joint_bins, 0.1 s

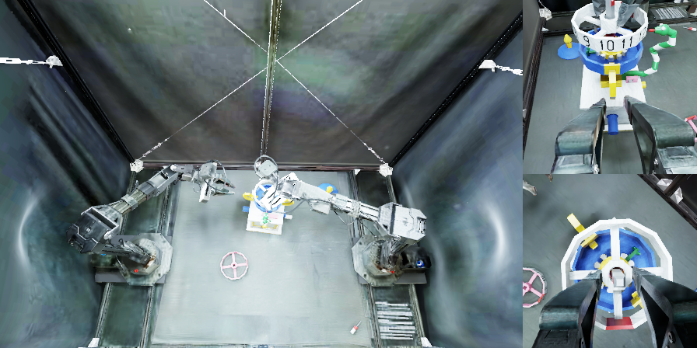R joints -18 8 -12 -14 68 31, 190 -15 272, 35 35 -87, 70 -71 0, 29. L joints 58 -10 34 -77 58 104, 210 122 249, -12 -92 -38, -99 13 2, 17. Camera -230 48 1236, 46 -3 -89, 0 -100 3

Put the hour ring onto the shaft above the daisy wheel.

128 128 128 128 128 128 64 128 128 128 128 128 128 67
